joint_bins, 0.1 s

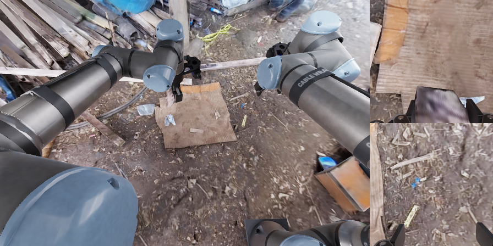R joints -81 -101 -103 -66 90 3, 551 -350 153, 0 0 -100, 11 -99 0, 88. L joints -103 -113 -93 -64 90 61, 573 36 121, 0 0 -100, -96 -27 0, 64. Camera 148 7 748, 42 -1 -91, -2 -100 0

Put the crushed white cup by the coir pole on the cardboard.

128 128 128 128 128 128 254 128 122 126 135 128 128 69
